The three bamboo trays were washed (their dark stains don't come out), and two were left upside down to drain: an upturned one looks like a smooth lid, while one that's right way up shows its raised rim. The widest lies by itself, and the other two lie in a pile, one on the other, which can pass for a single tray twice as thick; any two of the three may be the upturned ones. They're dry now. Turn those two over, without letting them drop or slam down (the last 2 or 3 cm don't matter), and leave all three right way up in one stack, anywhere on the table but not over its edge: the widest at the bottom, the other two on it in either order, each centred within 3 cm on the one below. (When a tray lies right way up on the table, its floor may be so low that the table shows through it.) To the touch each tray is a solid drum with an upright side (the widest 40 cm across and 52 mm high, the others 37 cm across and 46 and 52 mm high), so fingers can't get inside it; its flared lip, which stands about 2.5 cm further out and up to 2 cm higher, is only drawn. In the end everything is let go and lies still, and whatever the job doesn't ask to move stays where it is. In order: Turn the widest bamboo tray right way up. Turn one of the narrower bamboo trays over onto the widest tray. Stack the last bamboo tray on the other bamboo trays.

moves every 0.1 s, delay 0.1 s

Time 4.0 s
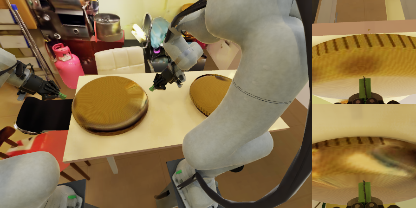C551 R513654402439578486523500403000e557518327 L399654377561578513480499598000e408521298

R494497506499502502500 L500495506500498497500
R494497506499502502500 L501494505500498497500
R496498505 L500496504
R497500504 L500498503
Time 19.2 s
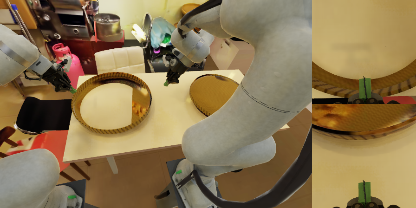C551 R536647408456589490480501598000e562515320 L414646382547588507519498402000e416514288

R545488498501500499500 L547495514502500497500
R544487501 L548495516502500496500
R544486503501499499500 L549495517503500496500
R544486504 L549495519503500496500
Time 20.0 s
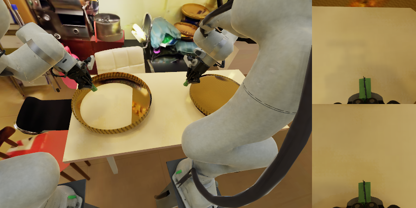C551 R566644408460591491481501598000e568515319 L440643385552586503511497401000e421514289

R544496508501499498500 L550501525502500494500
R544498510 L551503526502500494500
R545500511501499498500 L551504526502500493500
R545501511 L552504526502501493500
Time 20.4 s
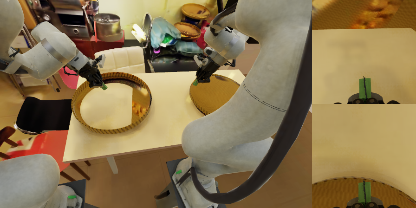C551 R580642409462592492481500598000e571515320 L453641388554584502507497400000e423515291

R531501510 L538505523501500494500
R531501510500499499500 L538505523501500494500
R534500510 L541504524501499493500
R540500511500498498500 L548504525501500493500
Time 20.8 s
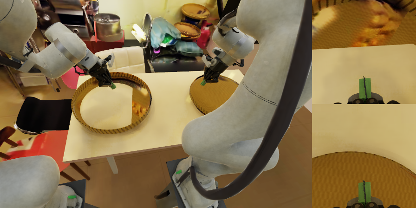C551 R592642410464593493482500598000e574516323 L464641390557582499503497400000e424517295

R546500511500498498500 L553504525501500492500
R548500512500499498500 L555504526501501492500
R548501512500499498500 L555505526501501492500
R547501513501499498500 L554505526501500492500
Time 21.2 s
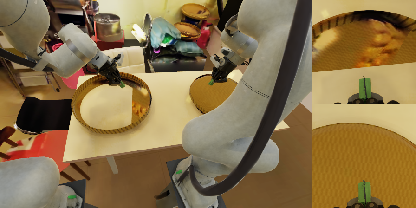C551 R606642411467594494482500598000e577518326 L476641393561579497499497400000e425519299

R547501513 L554505526501500492500
R546500513500498498500 L554505526501500493500
R547500513 L554505525501500493500
R547500514500498498500 L555505525501500493500
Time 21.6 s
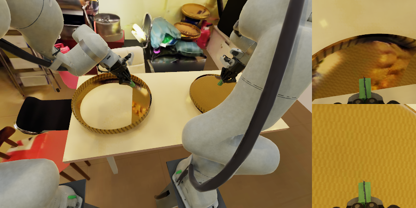C551 R621642413469595494483500598000e581522330 L490641396564577495495497400000e426522305

R547501514501498498500 L555506525501500493500
R548501514501498498500 L555506525501500493500
R548501514500498498500 L554506525500500493500
R548500514500498498500 L554507524500500493500
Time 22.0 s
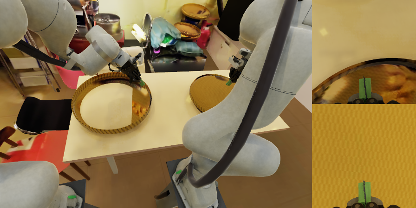C551 R636642414472596495483500599000e586526334 L503640400567574493491498400000e429526310

R533500513 L541507521500499494500
R533500514 L541508521500499495500
R535500514500498498500 L542508521500499495500
R542499515 L548507521500499496500
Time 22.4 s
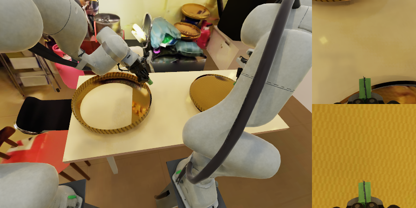C551 R648642415473596495483500599000e591530337 L514640403570571491489499401000e431530315

R547499515e527527515 L553508522500500496500
R549500515501498499500e530531514 L555510522500500497500
R549501517 L554511522500500497500
R533501516 L540512519
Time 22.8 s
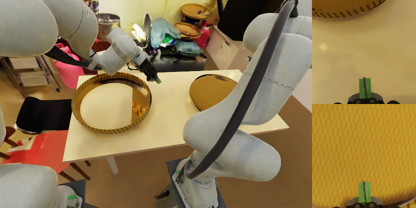C551 R662642416475597495484501599000e597536340 L527639406572569489487499401000e435535319

R532501517501497499500 L539512519
R529500519500497499500 L537511519500499498500
R529499519500497499500 L538510518
R528499518501497500500e525534508 L537510517
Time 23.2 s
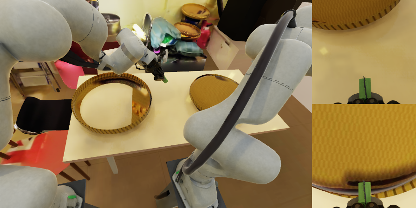C551 R673642417476597495484501599000e604543342 L536640408573568489486499401000e438540323

R522500516501497500500e522529505 L530511514
R517501516501497500500 L526512513
R513500515 L522513513
R510499516 L520512512
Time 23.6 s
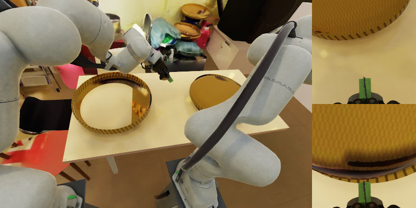C551 R681642417476597495483501599000e610550343 L544639410573567488485499401000e441544325

R507499516 L519512512
R506499516 L518512511
R506499515 L517513510
R506499514 L517513510
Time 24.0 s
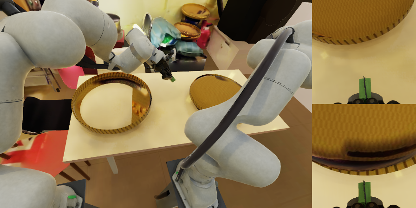C551 R685642418476597495483501599000e613554343 L547639411573567488485499401000e443546326

R505499514 L516513509
R502500514e509515501 L514513509
R499500514e507512501 L511513508
R496499514 L509513508
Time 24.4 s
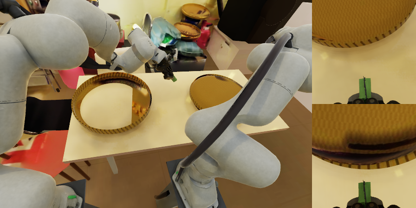C551 R688642418477597494482502598000e615557343 L549639412574567488485499401000e444547327

R495498513 L508513507
R494498512 L508513507
R493499513 L508513506
R493500511 L508512506
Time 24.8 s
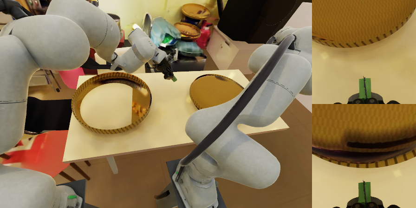C551 R688642419476597495482501598000e616558343 L549640412573567489486499401000e445548327

R496501508 L506509504
R498501504 L503504503
hold
L498497501
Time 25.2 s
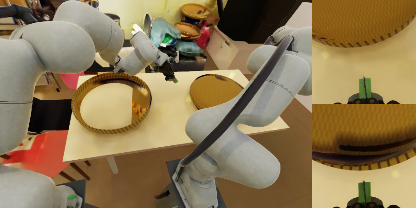C551 R687642422476597495482500598000e616560344 L552643414573567489487499401000e447550328

L498497499
R501499498 L498498498
R500499498 L498499497
R500499498 L498499497
L498499497
L498499497
L498499497
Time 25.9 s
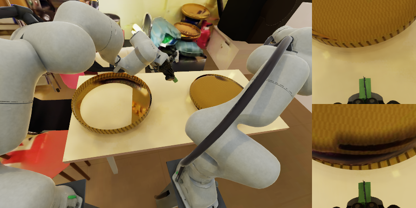C551 R687642422477597495482500598000e616560344 L552643414573567490487499401000e447551328

L498499497
L498499497
R502512492500503500500 L498499497
R505525485501506500500 L498499497
R505527484501506500500 L498499497
R502535488502505501500 L498499498
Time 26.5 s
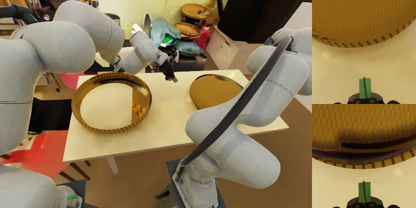C551 R688645420477597494484502599000e616560344 L552643414573567490487499401000e447550328

R498538494502503502500 L499499498
R497542499503502502500
R496547502503502501500
R496552504504502501500
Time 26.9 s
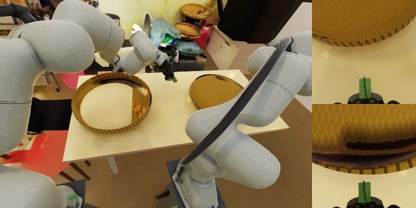C551 R689656416477597493486504599000e617561344 L551642414573567490487499401000e446550328

R495546505504501501500e509514498
R491538506504501502500e508508496
R488529505504501502500
R488518502503501501500
